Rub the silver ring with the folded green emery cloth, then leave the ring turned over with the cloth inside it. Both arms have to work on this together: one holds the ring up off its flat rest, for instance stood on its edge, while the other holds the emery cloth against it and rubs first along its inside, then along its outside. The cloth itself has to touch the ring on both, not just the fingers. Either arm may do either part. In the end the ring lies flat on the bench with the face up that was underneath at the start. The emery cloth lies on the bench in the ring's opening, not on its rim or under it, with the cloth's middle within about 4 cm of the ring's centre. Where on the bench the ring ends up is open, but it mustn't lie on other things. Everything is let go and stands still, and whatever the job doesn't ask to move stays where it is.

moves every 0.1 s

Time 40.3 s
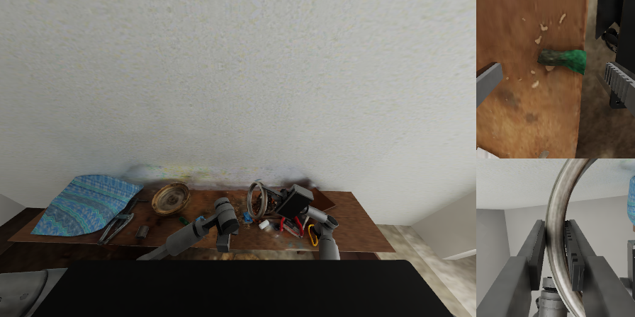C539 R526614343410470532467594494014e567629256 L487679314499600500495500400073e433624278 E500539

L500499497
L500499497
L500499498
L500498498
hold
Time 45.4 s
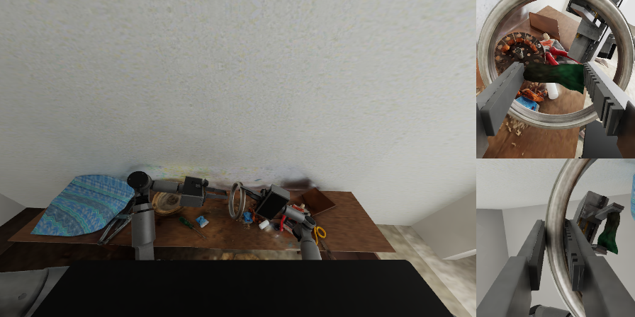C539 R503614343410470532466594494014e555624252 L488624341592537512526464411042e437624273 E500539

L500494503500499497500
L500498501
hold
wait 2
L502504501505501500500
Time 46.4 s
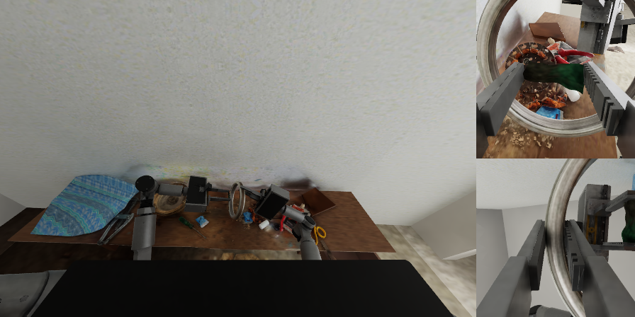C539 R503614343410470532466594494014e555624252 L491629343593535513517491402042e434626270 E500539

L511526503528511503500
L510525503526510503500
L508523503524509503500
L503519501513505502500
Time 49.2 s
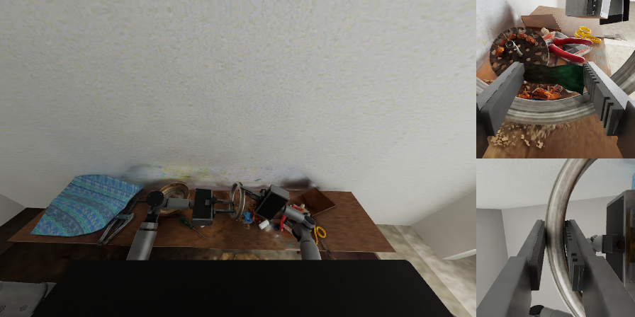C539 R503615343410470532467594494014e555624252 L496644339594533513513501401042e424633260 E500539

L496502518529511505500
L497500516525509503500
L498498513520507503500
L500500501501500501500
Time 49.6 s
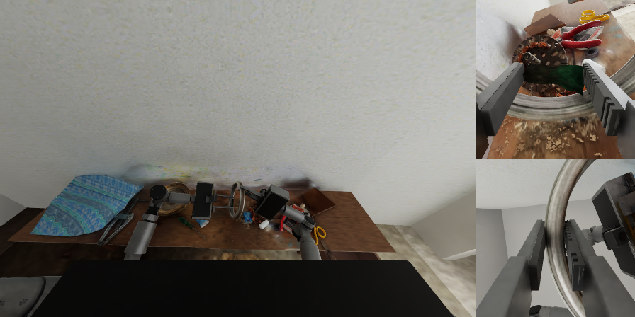C539 R503615343410470532467594494014e555624252 L495644344593534512501532405042e419632265 E500539

L500502491485494498500e501503491
L501501485477492496500e505504486
L503500483471490496500
L504498482469489496500
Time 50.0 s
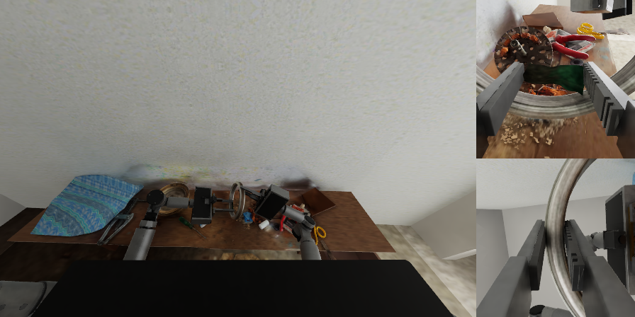C539 R503615343410470532466594493014e555624252 L495644339593534513514500401042e421633261 E500539

L505495482470489496500
L506492484470489496500
L506489485469490496500
L506488488469490496500
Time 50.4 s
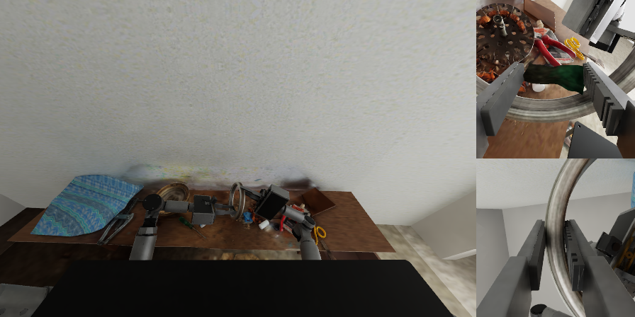C539 R502614342410470531466594493014e555624252 L497641332593534513529453417042e430632255 E500539

L507486491471490496500
L506487494476491496500
L505489496480493497500e508497499
L501494503489497499500e496500506
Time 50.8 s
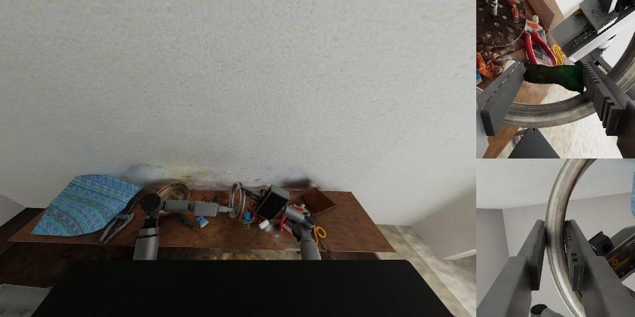C539 R503614342410470531466594494014e555624252 L500636330593534513535423447042e438630255 E500539

L497498509
L489492519495498499500
L483486528490496498500
L480483530488496498500
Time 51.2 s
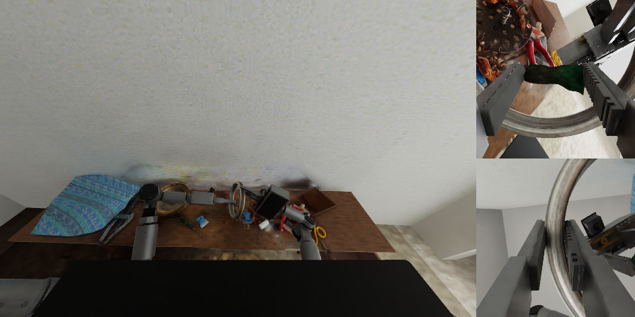C539 R503614343410470532467594494014e555624252 L496633337593533512535418455042e435629263 E500539

L479481528487495498500
L485485520491496499500
L491491513495498499500
L496496506
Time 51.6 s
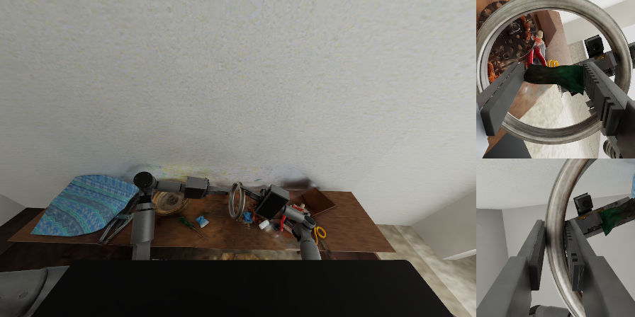C539 R503614343410470532467594494014e555624252 L489627346594533513535412470042e432625273 E500539

L499498501
hold
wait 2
L498507503495498500500
L496514505491497499500
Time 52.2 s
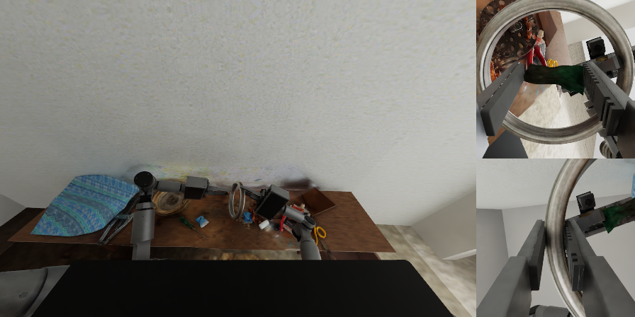C539 R503614343410470532467594494014e555624252 L489629347594533512535410475042e432625274 E500539

L492527510483494498500
L488539515476491498500
L486543517473490497500
L485544517472490497500
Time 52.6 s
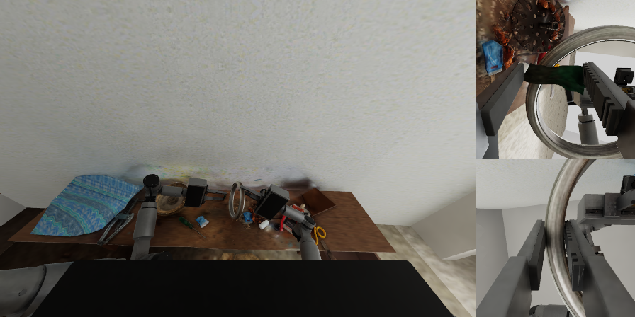C539 R503614343410470532467594494014e555624252 L484646353593534512532407515042e429624276 E500539

L494537515478492498500
L504530512484494498500
L514516505492497499500
L521504500
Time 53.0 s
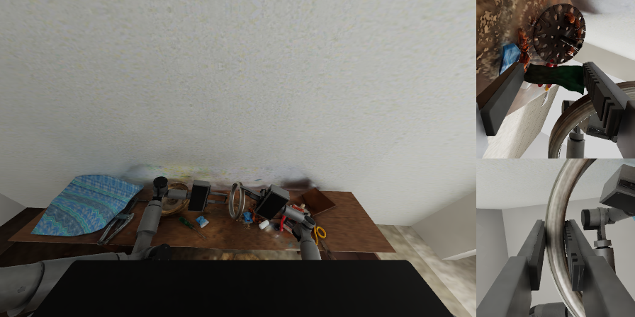C539 R503614343410470532467594494014e555624252 L486656357593535512529411535042e428623279 E500539

L516497496
L507493493
L503494494
L502496497
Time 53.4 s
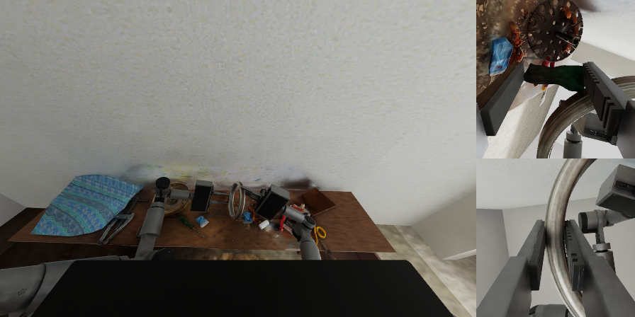C539 R503614343410470532466594494014e555624252 L489654355593536513529411535042e431623278 E500539

L503492506508504501500
L503488514517507502500
L504481519524509502500
L507476521528510503500
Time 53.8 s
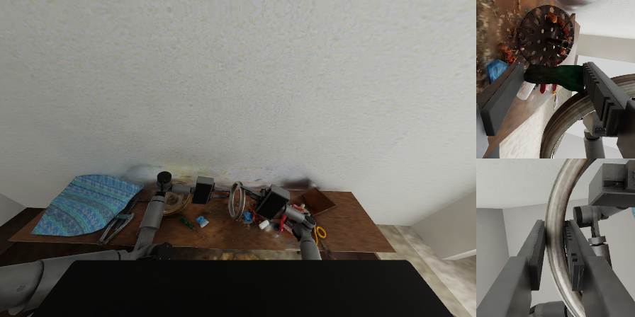C539 R503614342410470531466594494014e555624252 L490650360593535512534407511042e428621282 E500539

L508471519530511504500
L510467515531512504500
L510467509531512504500
L511467505531512503500
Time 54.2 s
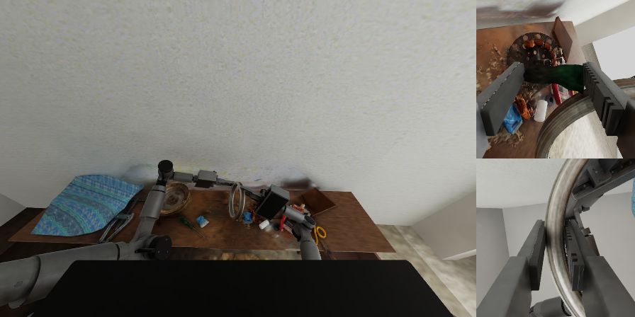C539 R502614342410470531466594494014e555624252 L494635367593535513537419455042e426618288 E500539

L512469499530511503500
L513470494530511504500
L511476492525509504500
L508482490520508503500
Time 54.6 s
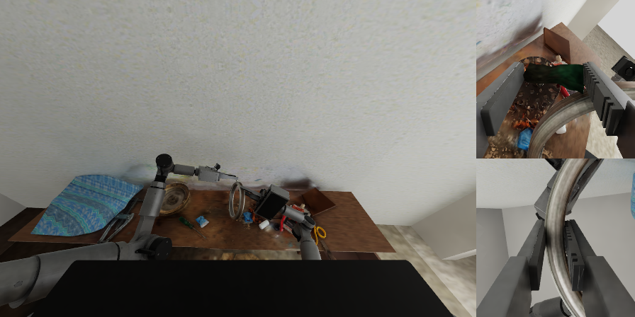C539 R502614342410470531466594494014e555624252 L499623366593535513531448420042e426617289 E500539

L501499498501501500500
L494514506484494498500
L491523507477492497500
L489528506472490496500
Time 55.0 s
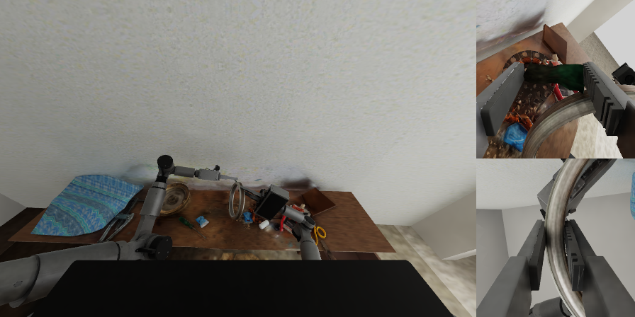C539 R502615342410470532467594493014e555624252 L498629367593534512534429439042e427617289 E500539

L488531501470489496500
L488532497470489496500
L489532490469489496500
L491531486469489496500
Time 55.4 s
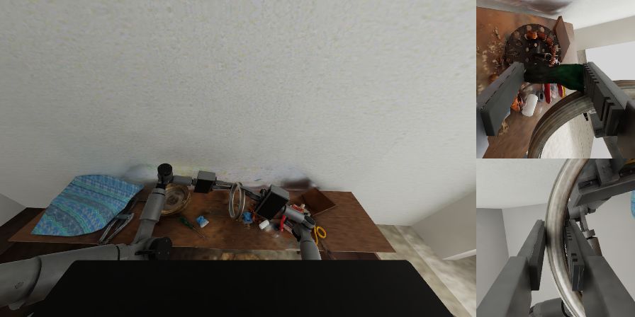C539 R502614342410470531466594494014e555624252 L492641366593534513536409480042e427619286 E500539

L493529482470489496500
L494525479471490496500
L496519479476492497500
L498514480480493498500
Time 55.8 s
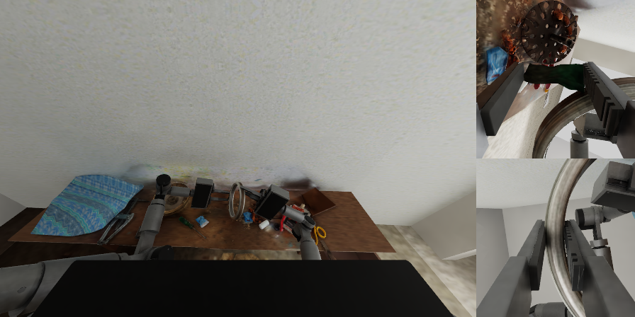C539 R502614342410470531466594494014e555624252 L489653357593535513530410530042e429622280 E500539

L501502497498499500500
L502491512516506502500e488498510
L504481519524509503500e485494517
L506476521528511503500
